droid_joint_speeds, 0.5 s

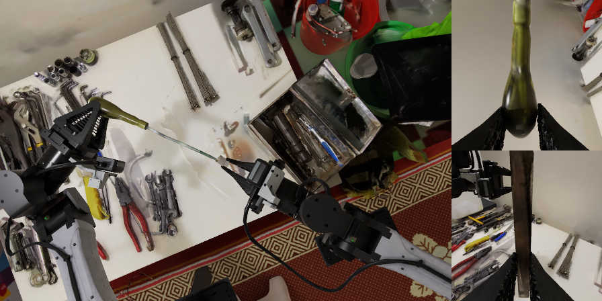R joints 38 62 41 11 0 0, 304 9 272, 78 60 -18, 62 -79 1, 14. L joints 14 109 78 33 74 81, 490 183 295, 49 -87 1, -10 -7 -99, 33. Camera 295 22 874, 6 -3 -100, -40 -92 0

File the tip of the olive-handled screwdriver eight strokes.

[0.00, -0.01, -0.07, 0.03, 0.00, 0.00, 1.00, -0.01, -0.01, 0.00, -0.01, 0.01, 0.00, 1.00]
